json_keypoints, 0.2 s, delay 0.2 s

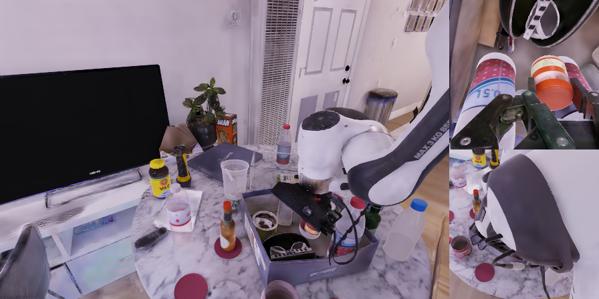R 429 109 123, -1 -25 -97, 97 -24 5, 42. Camera 280 617 600, 63 -63 -46, -71 -70 -2
{"arm": {"points": [430.3, 139.7, 238.8, 398.6, 117.0, 121.1, 459.2, 102.0, 124.3]}}

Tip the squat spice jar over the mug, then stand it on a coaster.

{"arm": {"points": [416.7, 137.8, 267.7, 407.1, 119.0, 149.1, 428.2, 113.3, 150.3]}}
